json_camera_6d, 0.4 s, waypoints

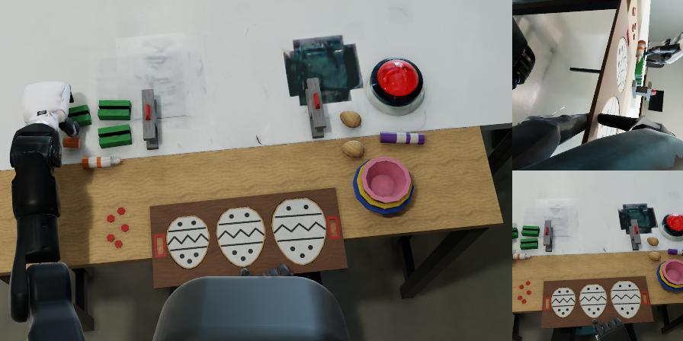R -24 181 1232, -68 -46 57, -26 -57 -78, 4, tips -29 110 167, -34 136 179, -33 98 111, -53 109 113, -68 107 107. L -357 -105 1307, 2 48 88, -11 -87 48, 52, tips -27 120 120, -20 200 117, -5 129 78, 15 132 75, 29 136 74. Camera 1215, 0 -37 -93
{"right": {"position": [-0.024, 0.181, 1.232], "rotation": [-0.682, 0.680, -0.268, -0.261, -0.569, -0.780], "gripper": 0.004, "thumb": [-0.029, 0.110, 0.167], "index": [-0.034, 0.136, 0.179], "middle": [-0.033, 0.098, 0.111], "ring": [-0.053, 0.109, 0.113], "little": [-0.068, 0.107, 0.107]}, "left": {"position": [-0.357, -0.105, 1.307], "rotation": [-0.993, 0.107, -0.039, -0.113, -0.873, 0.475], "gripper": 0.052, "thumb": [-0.027, 0.120, 0.120], "index": [-0.020, 0.200, 0.117], "middle": [-0.005, 0.129, 0.078], "ring": [0.015, 0.132, 0.075], "little": [0.029, 0.136, 0.074]}}

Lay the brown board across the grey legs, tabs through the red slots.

{"right": {"position": [-0.025, 0.172, 1.206], "rotation": [-0.676, 0.683, -0.276, -0.262, -0.572, -0.777], "gripper": 0.000, "thumb": [-0.029, 0.110, 0.167], "index": [-0.034, 0.136, 0.179], "middle": [-0.033, 0.098, 0.111], "ring": [-0.053, 0.109, 0.113], "little": [-0.068, 0.107, 0.107]}, "left": {"position": [-0.357, -0.114, 1.299], "rotation": [-0.994, 0.108, -0.036, -0.113, -0.885, 0.451], "gripper": 0.050, "thumb": [-0.027, 0.120, 0.120], "index": [-0.020, 0.200, 0.117], "middle": [-0.005, 0.129, 0.078], "ring": [0.015, 0.132, 0.075], "little": [0.029, 0.135, 0.074]}}
